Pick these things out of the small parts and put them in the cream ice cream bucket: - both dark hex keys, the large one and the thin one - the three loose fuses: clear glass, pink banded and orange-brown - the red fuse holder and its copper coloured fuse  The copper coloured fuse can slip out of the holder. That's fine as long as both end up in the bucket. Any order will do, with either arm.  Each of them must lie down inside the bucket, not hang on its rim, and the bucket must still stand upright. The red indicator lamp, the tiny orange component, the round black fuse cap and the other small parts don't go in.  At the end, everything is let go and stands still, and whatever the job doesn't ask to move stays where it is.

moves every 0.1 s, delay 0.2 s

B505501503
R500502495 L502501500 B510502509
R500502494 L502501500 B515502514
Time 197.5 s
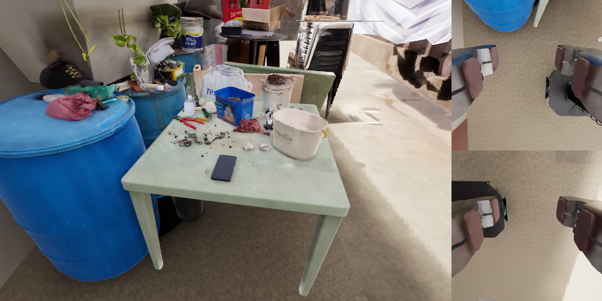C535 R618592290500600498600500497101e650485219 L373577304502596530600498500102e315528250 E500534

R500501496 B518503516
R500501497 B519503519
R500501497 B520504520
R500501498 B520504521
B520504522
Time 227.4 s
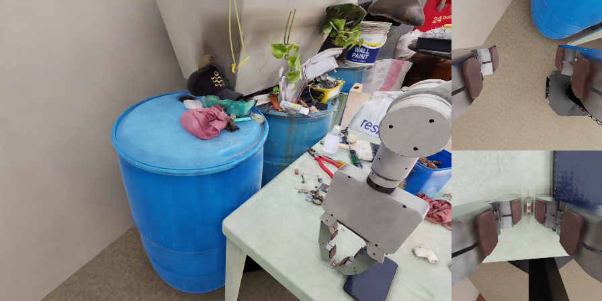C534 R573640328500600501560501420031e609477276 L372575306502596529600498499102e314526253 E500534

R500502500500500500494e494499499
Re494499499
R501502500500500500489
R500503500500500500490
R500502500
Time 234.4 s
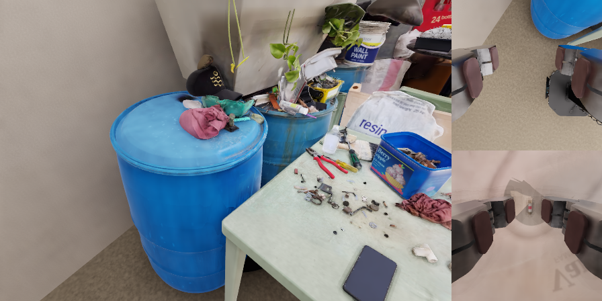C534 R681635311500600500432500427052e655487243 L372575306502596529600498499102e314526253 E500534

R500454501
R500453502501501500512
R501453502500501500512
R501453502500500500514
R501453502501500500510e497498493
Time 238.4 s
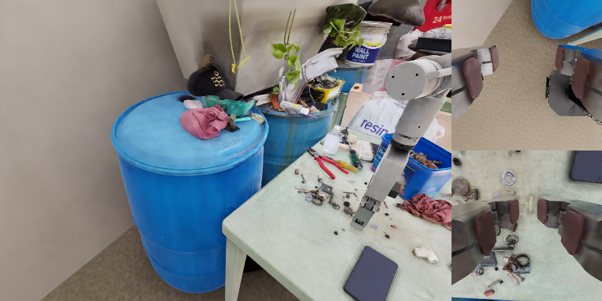C534 R604637358500600501431501427041e624487289 L372575306502596529600498499102e314526253 E500534

R499504500500501500489
R500503500500501500490
R500503500
R500503500
hold
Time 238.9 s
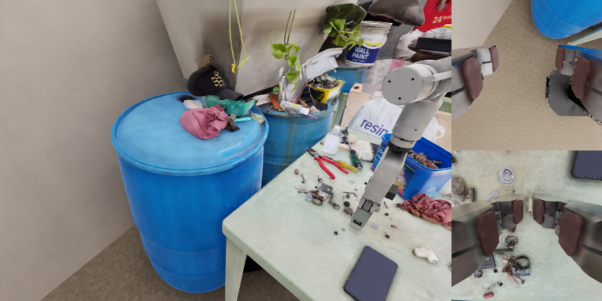C534 R603639359500600501431501428029e623488290 L372575306502596529600498499102e314526253 E500534

R500501500500500500492
R500502500
R500502500
R501502500500500500488
R500502500500500500490
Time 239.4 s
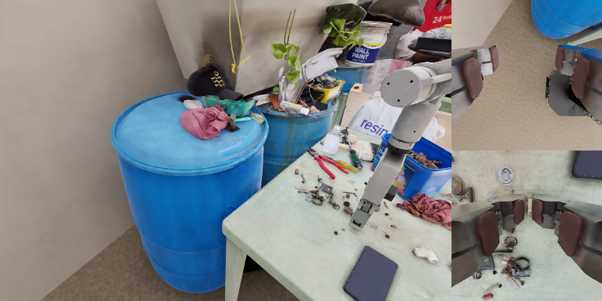C534 R603640359500600501431500428023e623488290 L372575306502596529600498499102e314526253 E500534

R500503500
R500503500
R500502499
R500502499
R500502500
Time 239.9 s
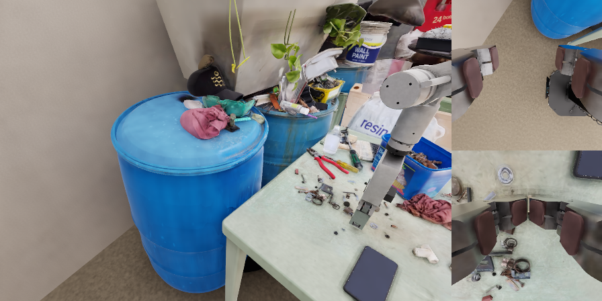C534 R603641359500600501431500428011e623489291 L372575306502596529600498499102e314526253 E500534

R500502500
hold
hold
hold
hold
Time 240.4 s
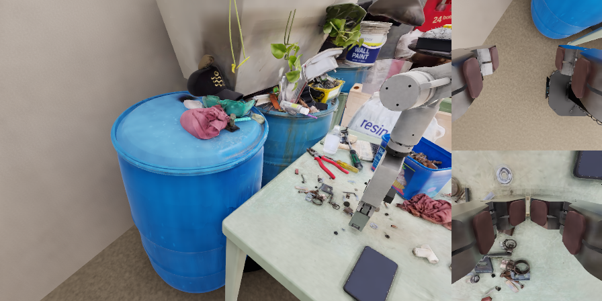C534 R603642358500600501431500428013e623489291 L372575306502596529600498499102e314526253 E500534

R501501500
R500502500
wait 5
R500497500
R500495500
R500491501
R500487500
R504479498500508500500
R508473496500516500500
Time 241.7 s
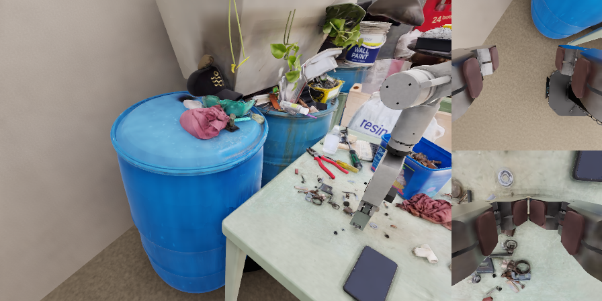C534 R603641358500600501431501428012e623488290 L372575306502596529600498499102e314526253 E500534

R510470496500519500500
R510470495500519500500
R505482498501511500500
R501495500e505499497
Re506502501
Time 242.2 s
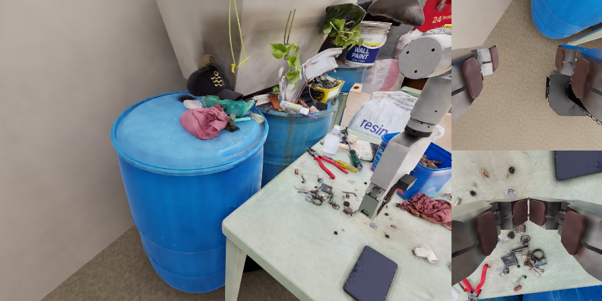C534 R607627356500600501414500450012e623484283 L372575306502596529600498499102e314526253 E500534

hold
hold
hold
R513493500500502499500e504499496
R545476497501509497500e513494481
R581455489503518495500e523488461
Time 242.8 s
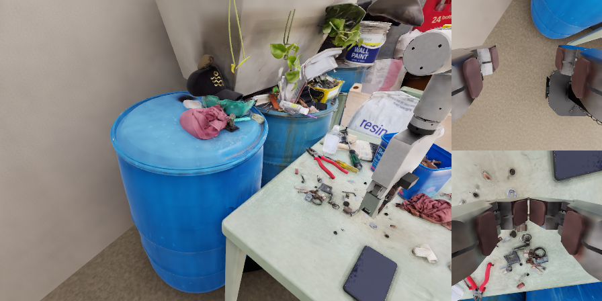C534 R608626355500600501413500451012e625483280 L372575306502596529600498499102e314526253 E500534

R604441474504525495500e531487445
R614437453503530497500e537491433
R607444435502531500500e539499429
R589458426502529504500e538506431
R566473427501526506500e534512439
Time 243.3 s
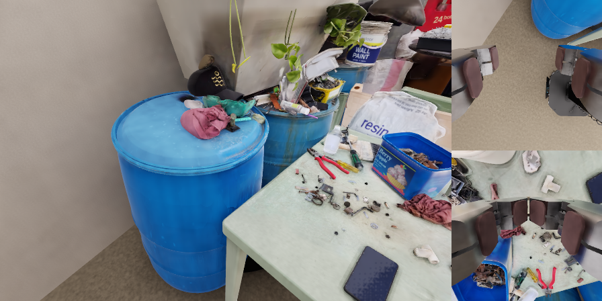C534 R655601339508600502401508490012e637479258 L372575306502596529600498499102e314526253 E500534

R544486439500520506500e527514453
R523495462500511504500e516510472
R508499486500504502500e506504489
R501500498
hold
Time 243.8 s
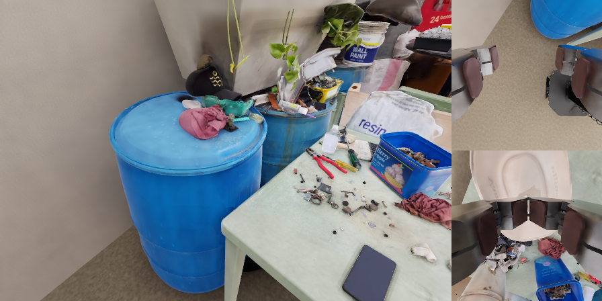C534 R682590309501600501403501525012e651483233 L372575306502596529600498499102e314526253 E500534

hold
hold
hold
R501506502e501501500
R504524505e502502504
R506546506500500499500e503502508
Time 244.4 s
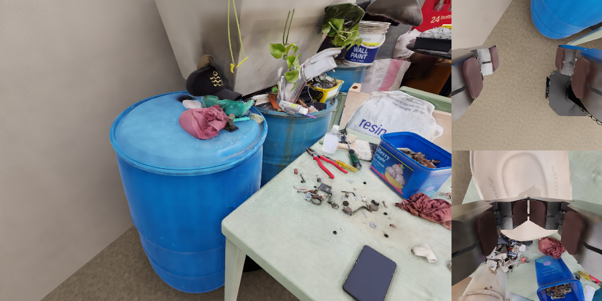C534 R682590309501600501403500525012e651483234 L372575306502596529600498499102e314526253 E500534

R506563503e504503510
R503571499e505505513
R499572493e506505514
R495566488e505505513
R493552487e504504510
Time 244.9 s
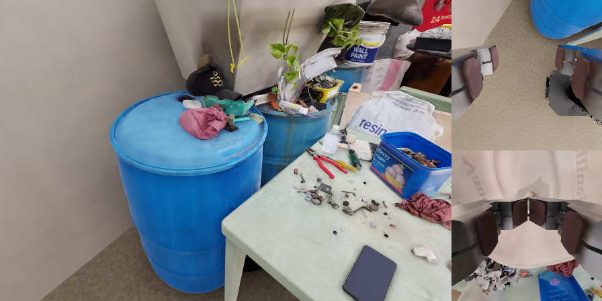C534 R684618312502600501403501524012e653485238 L372575306502596529600498499102e314526253 E500534

R494532490499500501500e503503506
R498513495e502502503
R500503498
hold
hold
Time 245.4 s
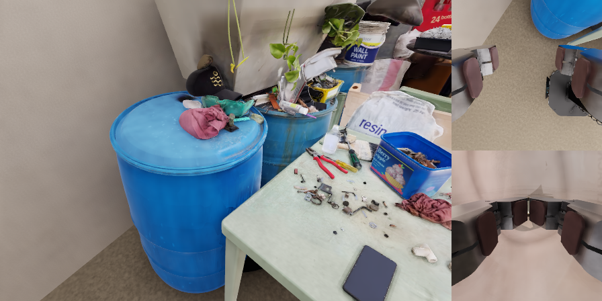C534 R681637308500600500403500525012e655487242 L372575306502596529600498499102e314526253 E500534

hold
R500499500500500500519
R500499500501500501519
R500497500501500501526
R500494501500500500518
R500480501500500500508
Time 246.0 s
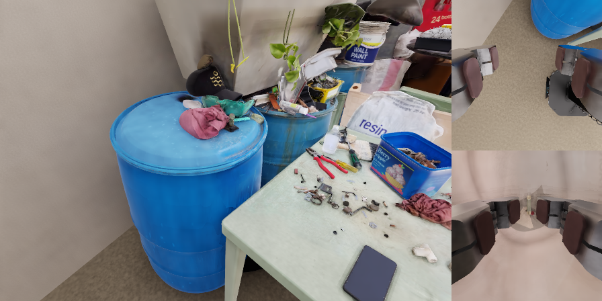C534 R682637308500600501403500525038e655487241 L372575306502596529600498499102e314526253 E500534

R500468500
R501459502
R501455502
R501453502501500500512
R500452502501500500512
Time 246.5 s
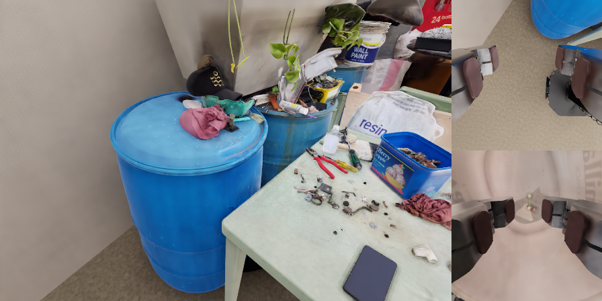C534 R682623307500600500403500525052e652485237 L372575306502596529600498499102e314526253 E500534

R500452502500500500515
R501453501500500500511
R494462513e497498504
R487470524e497498513
R484475527
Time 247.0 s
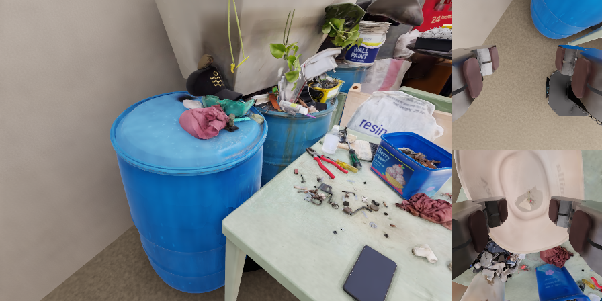C534 R682599308500600500403500525076e647481235 L372575306502596529600498499102e314526253 E500534

R485476526
R492486514
R498496504e501501501
hold
hold
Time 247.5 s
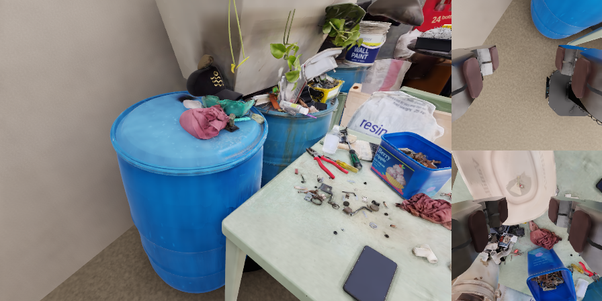C534 R675588320500600501403500525075e644480244 L372575306502596529600498499102e314526253 E500534

hold
hold
R499501505500500499500e499500503
R496504520500500498500e496499515
R492510538500500497500e493500533
R486519553500499496500e490503546
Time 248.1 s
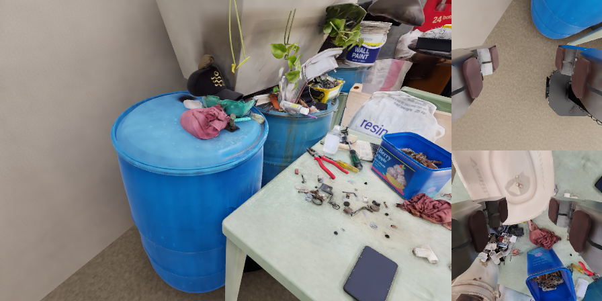C534 R675588321500600501403500525076e645480246 L372575306502596529600498499102e314526253 E500534

R477529565500499496500e488509558
R467539569e487515564
R458550570500498500500e486523568
R453557564499498502500e487529565
R451559554499500503500e488533559
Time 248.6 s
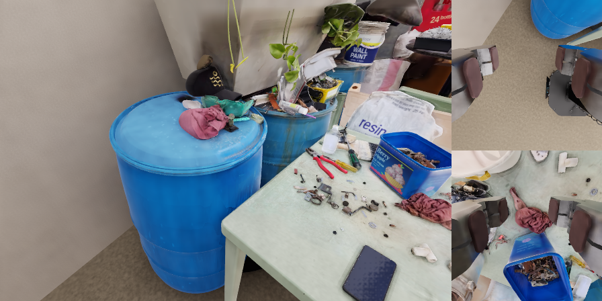C534 R663602353505600502403505525076e640485272 L372575306502596529600498499102e314526253 E500534

R454557542499501504500e489532548
R462546528499500503500e492527536
R478529515499500502500e495518521
R492512504e498508509
R498502501
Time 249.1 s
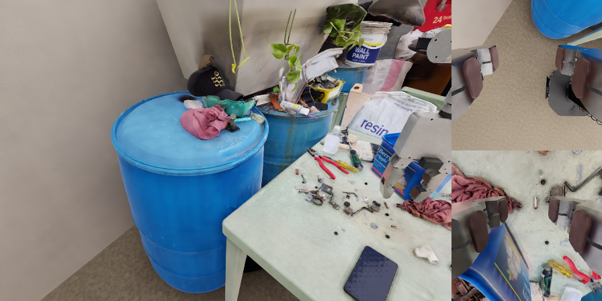C534 R642628376501600500403501525076e635498297 L372575306502596529600498499102e314526253 E500534

hold
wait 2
R500506500500500500488
R499510500500500500488
R499511500
R499510500500500500490
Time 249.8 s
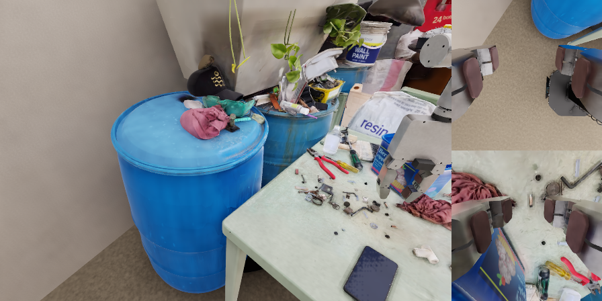C534 R641631378500600501403500525063e634500299 L372575306502596529600498499102e314526253 E500534

R500509499500500500488
R500508500
R500508500
R499505499
R499504499500499500481
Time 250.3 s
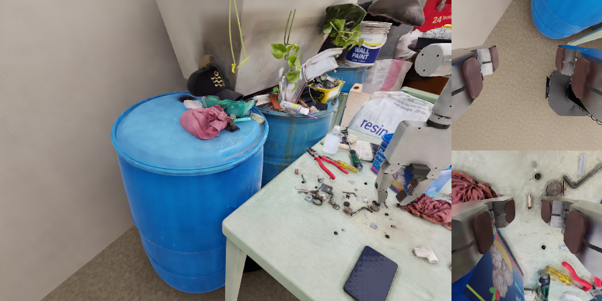C534 R640635378500600501403500525052e634501300 L372575306502596529600498499102e314526253 E500534

R500505500500499500478
R500505500500500500505
R499505500
R499503500
R500503500500500500491
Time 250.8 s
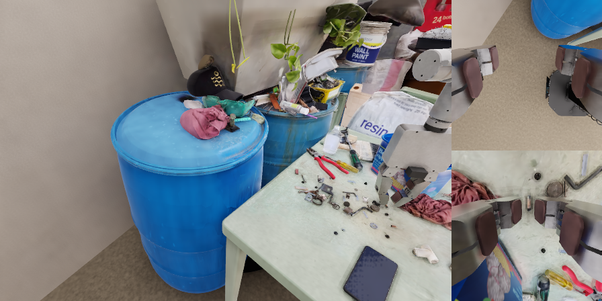C534 R640638378500600501403500524031e635502300 L372575306502596529600498499102e314526253 E500534

R500504500500500500491
R500505498
R500503499
R500503499
R500500500
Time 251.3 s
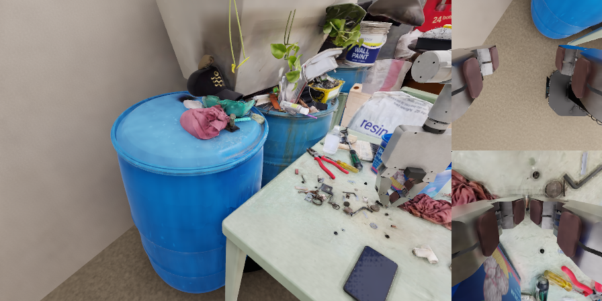C534 R639638378499600502403499524022e634502300 L372575306502596529600498499102e314526253 E500534

R500500500500500500500
R499492502
R499493500
R500497500
hold
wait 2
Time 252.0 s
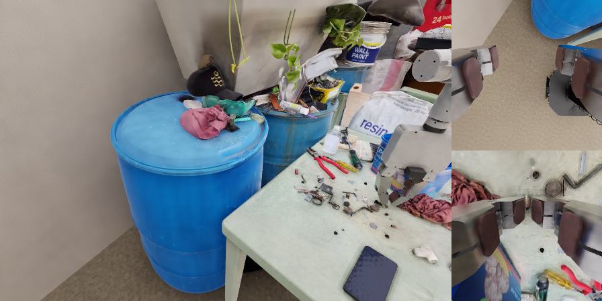C534 R639638379499600502403499524022e634501300 L372575306502596529600498499102e314526253 E500534

hold
hold
hold
hold
hold
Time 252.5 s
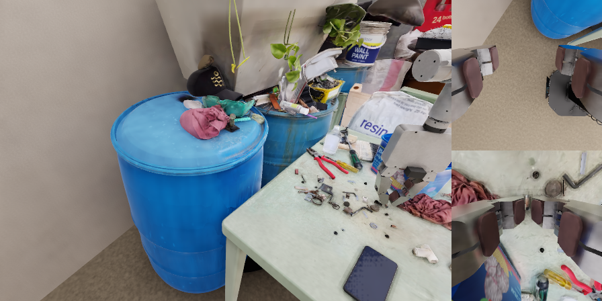C534 R639638379499600502403499524023e634501300 L372575306502596529600498499102e314526253 E500534

hold
hold
hold
hold
hold
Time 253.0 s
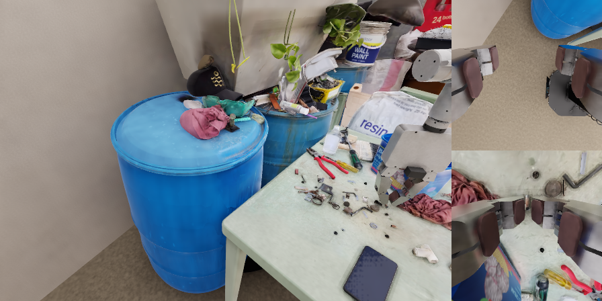C534 R639638379499600502403499524022e634501300 L372575306502596529600498499102e314526253 E500534

hold
hold
hold
hold
hold
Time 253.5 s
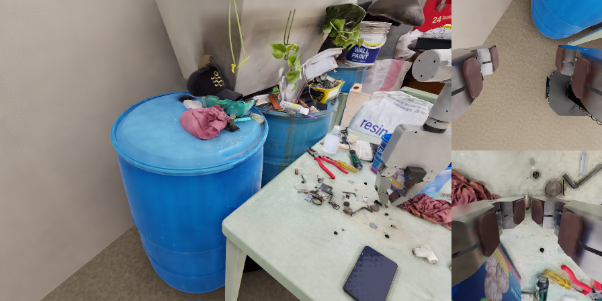C534 R639638379499600502403499524023e634501300 L372575306502596529600498499102e314526253 E500534

hold
hold
hold
hold
hold
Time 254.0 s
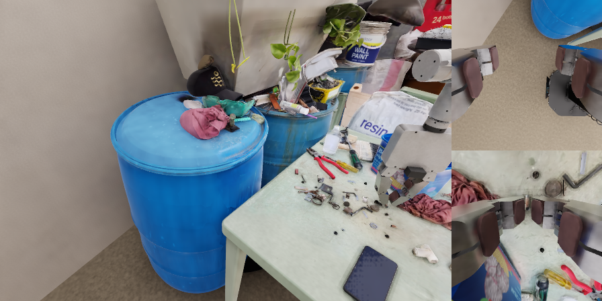C534 R639638379499600502403499524022e634501300 L372575306502596529600498499102e314526253 E500534

hold
hold
hold
hold
hold
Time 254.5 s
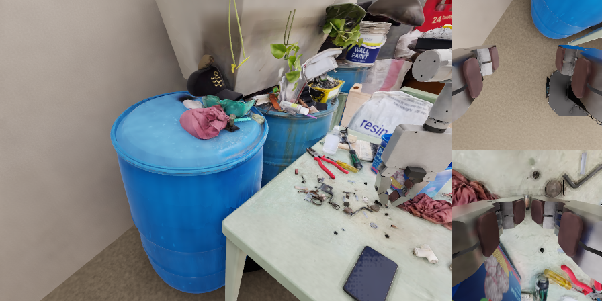C534 R639638379499600502403499524023e634501300 L372575306502596529600498499102e314526253 E500534

hold
hold
hold
hold
hold
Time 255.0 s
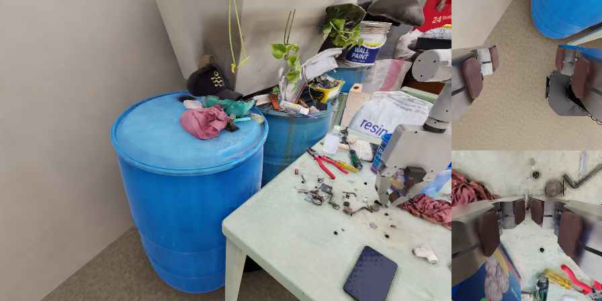C534 R639638379499600502403499524022e634501300 L372575306502596529600498499102e314526253 E500534

hold
hold
hold
hold
hold
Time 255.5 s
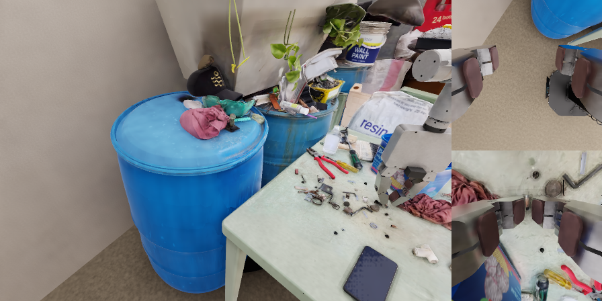C534 R639638379499600502403499524023e634501300 L372575306502596529600498499102e314526253 E500534

hold
hold
hold
hold
hold
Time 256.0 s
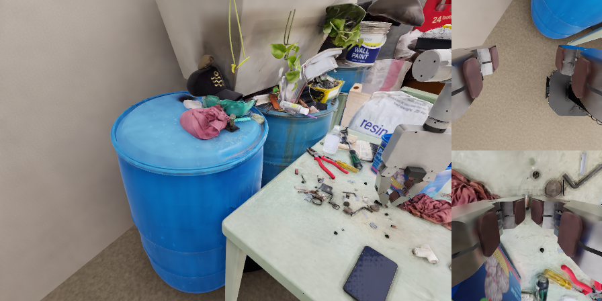C534 R639638379499600502403499524022e634501300 L372575306502596529600498499102e314526253 E500534

hold
hold
hold
hold
hold
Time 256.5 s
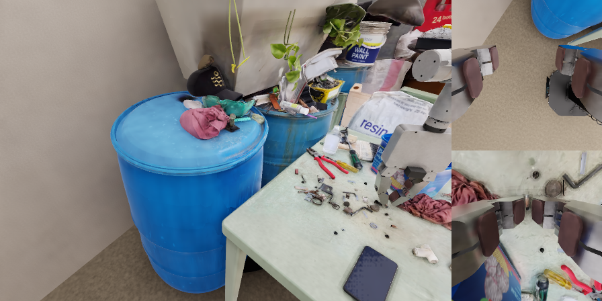C534 R639638379499600502403499524023e634501300 L372575306502596529600498499102e314526253 E500534

hold
hold
hold
hold
hold
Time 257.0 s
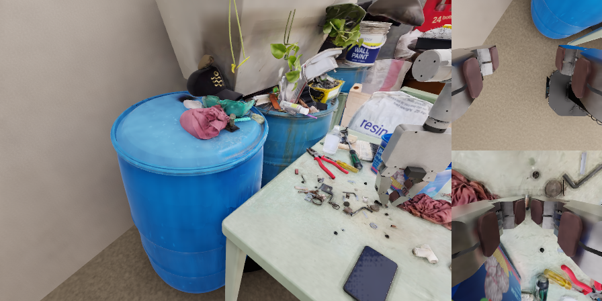C534 R639638379499600502403499524022e634501300 L372575306502596529600498499102e314526253 E500534

hold
hold
hold
hold
hold
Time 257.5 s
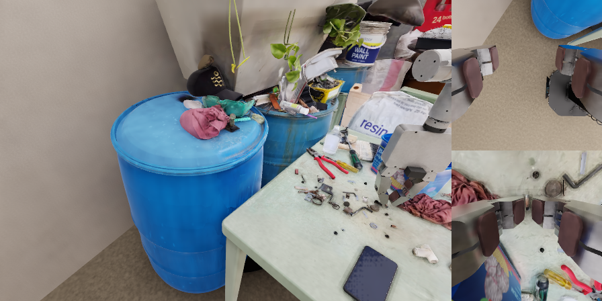C534 R639638379499600502403499524023e634501300 L372575306502596529600498499102e314526253 E500534

hold
hold
hold
hold
hold
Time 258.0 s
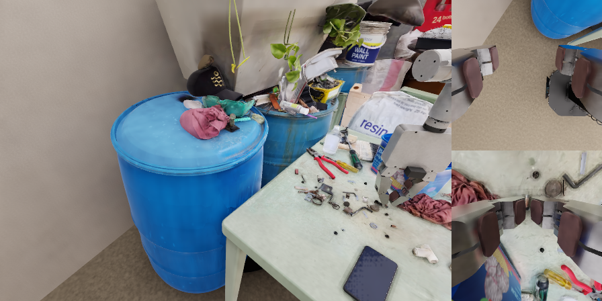C534 R639638379499600502403499524022e634501300 L372575306502596529600498499102e314526253 E500534

hold
hold
hold
hold
hold
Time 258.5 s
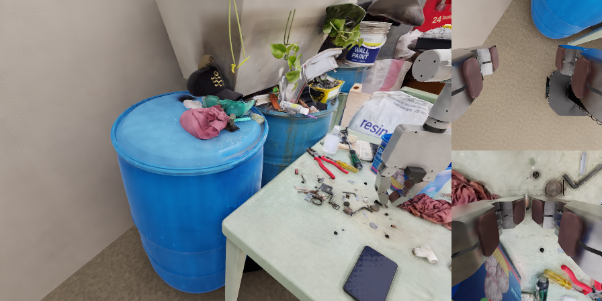C534 R639638379499600502403499524023e634501300 L372575306502596529600498499102e314526253 E500534

hold
hold
hold
hold
hold
